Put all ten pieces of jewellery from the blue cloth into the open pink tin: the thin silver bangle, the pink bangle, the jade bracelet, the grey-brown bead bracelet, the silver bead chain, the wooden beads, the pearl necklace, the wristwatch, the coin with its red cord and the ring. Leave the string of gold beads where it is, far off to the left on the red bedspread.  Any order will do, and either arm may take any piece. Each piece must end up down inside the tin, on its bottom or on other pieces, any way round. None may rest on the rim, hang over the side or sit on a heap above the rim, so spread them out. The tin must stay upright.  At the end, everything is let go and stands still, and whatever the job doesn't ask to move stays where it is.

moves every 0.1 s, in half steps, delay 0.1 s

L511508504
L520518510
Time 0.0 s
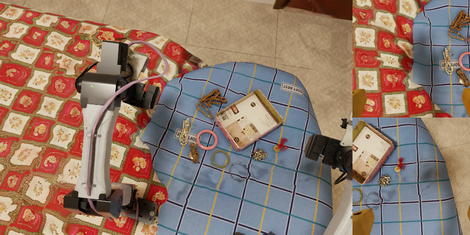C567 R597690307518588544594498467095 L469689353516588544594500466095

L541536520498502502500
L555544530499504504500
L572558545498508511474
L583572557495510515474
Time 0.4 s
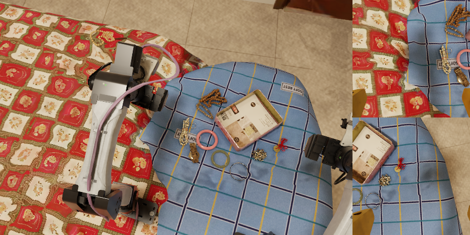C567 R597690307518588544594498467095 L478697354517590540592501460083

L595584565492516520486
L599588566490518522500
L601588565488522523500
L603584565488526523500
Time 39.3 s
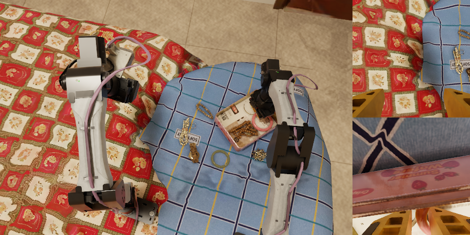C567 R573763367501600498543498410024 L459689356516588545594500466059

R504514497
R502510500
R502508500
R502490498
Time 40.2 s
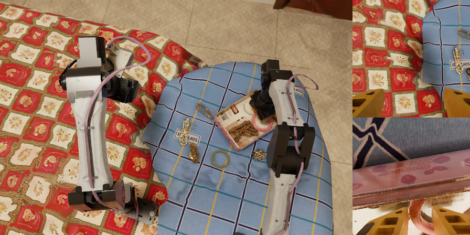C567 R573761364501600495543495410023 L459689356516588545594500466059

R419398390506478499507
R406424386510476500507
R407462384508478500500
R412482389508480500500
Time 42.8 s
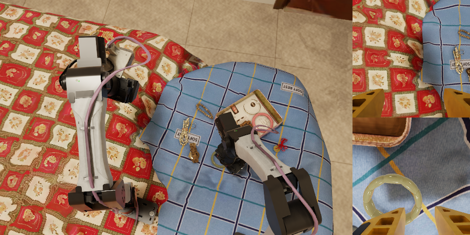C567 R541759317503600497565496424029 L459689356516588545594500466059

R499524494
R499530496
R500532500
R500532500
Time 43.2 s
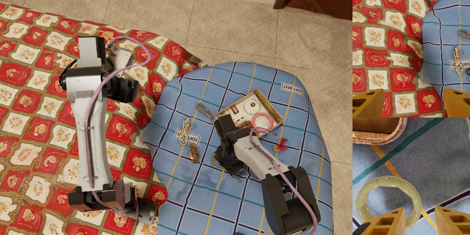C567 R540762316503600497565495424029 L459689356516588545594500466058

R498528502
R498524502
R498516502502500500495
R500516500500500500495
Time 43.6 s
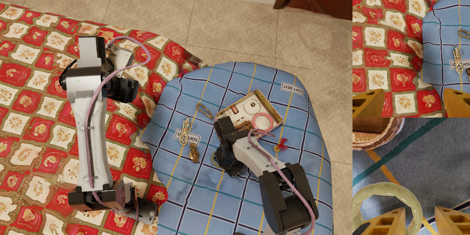C567 R540764316503600497565495424029 L459689356516588545594500466059

R500516500500500500494
R500516500500500500494
R500516500500498500494
R500516498500498500494
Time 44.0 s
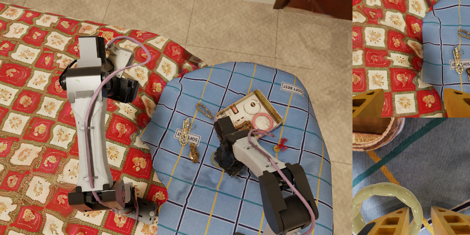C567 R541764316503600497565495424021 L459689356516588545594500466058

R498516498500498502494
R498516498500498502494
R498516498500498502494
R498516498500498502495
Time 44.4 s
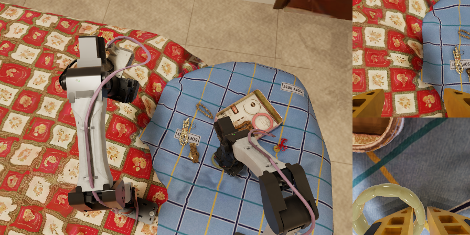C567 R541764316504600497565495424013 L459689356516588545594500466058

R498516498498498502495
R498516498498498502495
R498516500500498502495
R498516500500500502507
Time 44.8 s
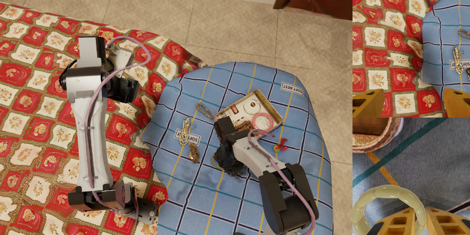C567 R541764316504600497565495424010 L459689356516588545594500466058

R498490500
R498462500
R500432508500486502500
R500402518501472504500
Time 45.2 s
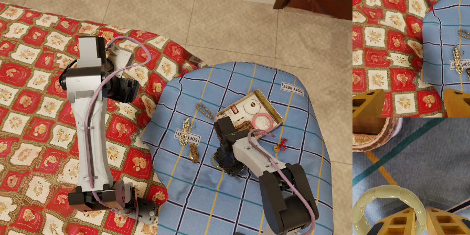C567 R541764316504600496565494424010 L459689356516588545594500466058

R509380553503446505500
R521376575503424505500
R536406597499404504500
R546444605494390499500
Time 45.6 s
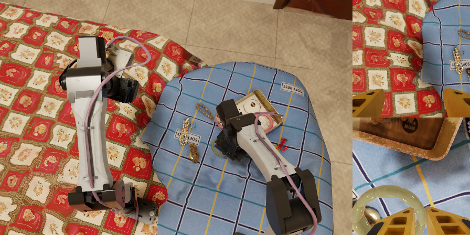C567 R542744330502600504583501445010 L459689356516588545594500466058

R546486599487388496500
R543502591487392498500
R539502584492406500500
R534500579494418501500
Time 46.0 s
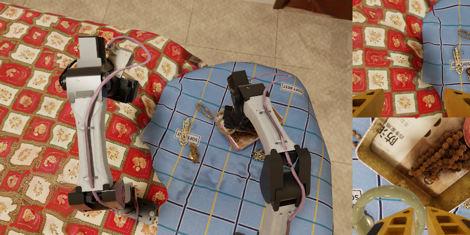C567 R548744348503600501599497489010 L459689356516588545594500466058

R527508564496438503500
R522516551496452503500
R518524527495468503500
R511526516495480503500
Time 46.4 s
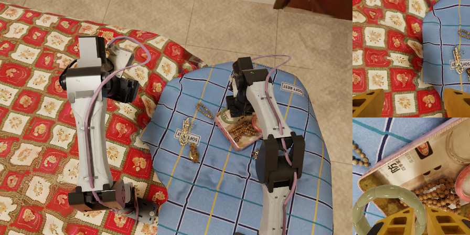C567 R552748358503600501599497514010 L459689356516588545594500466058

R507514507496488503500
R505502505500492502500
R506494507502494502500
R506492507
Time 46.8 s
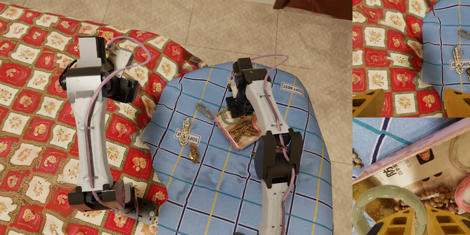C567 R552750358503600499598497517011 L459689356516588545594500466058

R506492507
R504492507
R504492507
R504492507
R504492507
R504492507
R503494505
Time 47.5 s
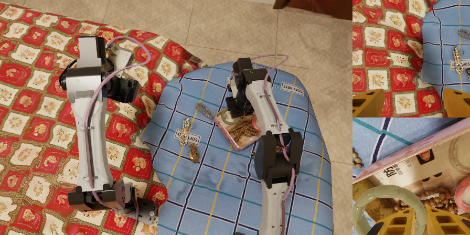C567 R552750358503600499598497519011 L459689356516588545594500466058

R505494505
R505496503
R502496502
R502496502
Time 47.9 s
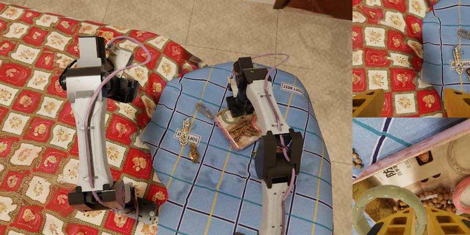C567 R553750359503600500598497519011 L459689356516588545594500466058

R502496502
R502496502
R502496502
R502498502
R502496502
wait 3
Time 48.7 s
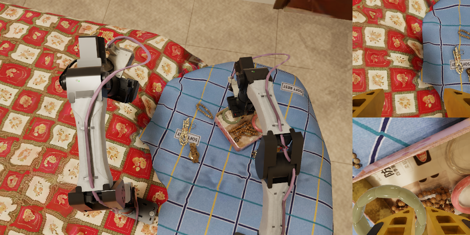C567 R553749359503600500598497519011 L459689356516588545594500466058

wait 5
R498512500
R496524501
R496546503
R498566498
R497570496
R498564498
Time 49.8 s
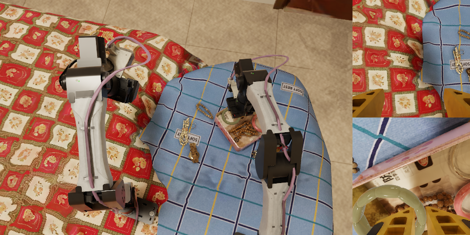C567 R553753359502600501598498519011 L459689356516588545594500466058

R496558503
R498556500
R498554498
R497552495
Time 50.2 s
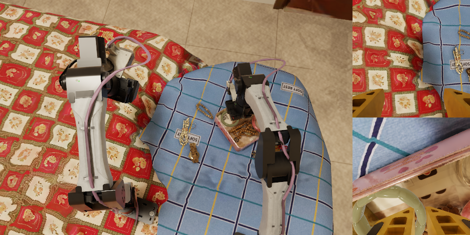C567 R553759360502600502598497519011 L459689356516588545594500466058

R499544494
R498540492
R498532492496500501514
R498530490496500501511
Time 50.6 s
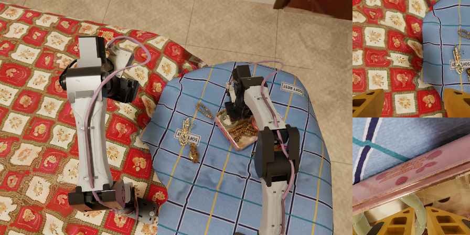C567 R553762360502600503598497519015 L459689356516588545594500466058

R498530490494500501506
R500530488494500499500
R500528488494500499500
R500528488494500499500
R500508488
R500490488
R498454488496480499500
